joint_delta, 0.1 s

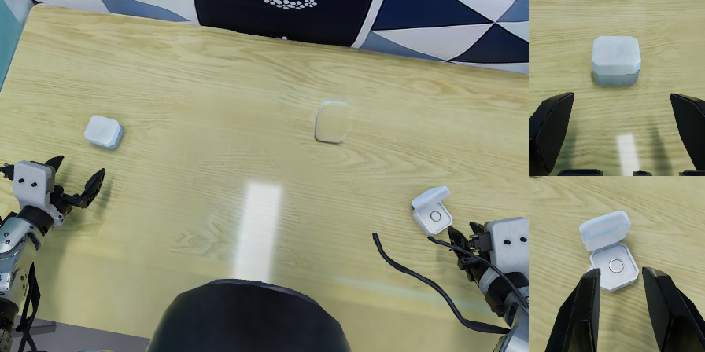R joints -6 -32 -31 -30 7 60 53, 266 -266 98, 74 26 -62, 33 -94 0, 28. L joints 13 64 5 15 -61 -8 -26, 266 357 55, 90 -13 -41, -13 -99 1, 72. Camera 108 10 708, 29 6 -95, 18 -98 0

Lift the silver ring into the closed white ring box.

R502499498497501500502499 L505501508496494500503501
